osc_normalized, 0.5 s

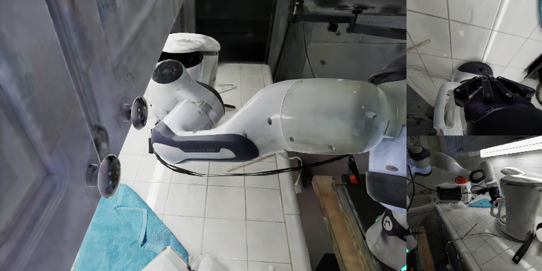R 629 -228 75, 5 -38 -92, 99 15 0, 0. Camera 516 431 681, 3 -75 -66, -100 -3 0

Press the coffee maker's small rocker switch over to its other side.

[0.006, -0.038, -0.069, -0.001, 0.010, 0.009, 1.00]
